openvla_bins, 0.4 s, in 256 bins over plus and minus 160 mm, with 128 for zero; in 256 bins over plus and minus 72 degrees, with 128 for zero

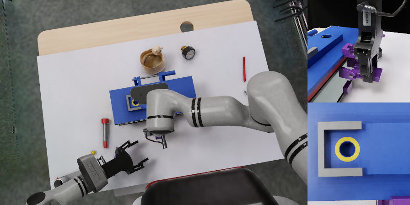R 18 94 912, 1 21 98, 98 -18 3, 30. L -49 159 919, 75 -35 55, 51 85 -15, 58. Camera 984, 0 -18 -98

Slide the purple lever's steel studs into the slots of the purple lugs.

128 128 128 128 128 128 167 128 128 128 128 128 128 226
